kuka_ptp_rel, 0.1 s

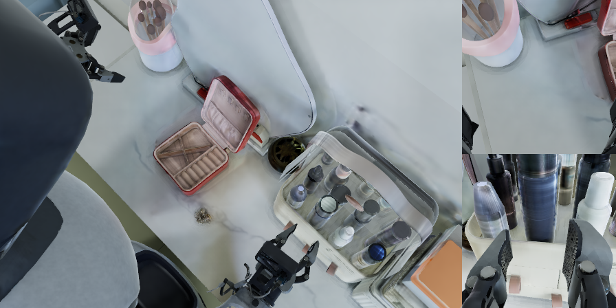R joints -124 -94 94 -120 -93 -11 -13, 359 -220 189, 100 9 0, 9 -100 0, 45. L joints 109 -80 -123 -134 50 -30 -61, 353 341 225, 78 -23 -58, -27 -96 1, 121. Camera 149 -224 1021, 26 25 -93, 70 -71 0

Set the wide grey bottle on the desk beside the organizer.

R: PTP_REL {A1 1.74, A2 0.09, A3 -0.02, A4 0.80, A5 0.06, A6 -0.04, A7 1.12}
R: GRIP(44.5)
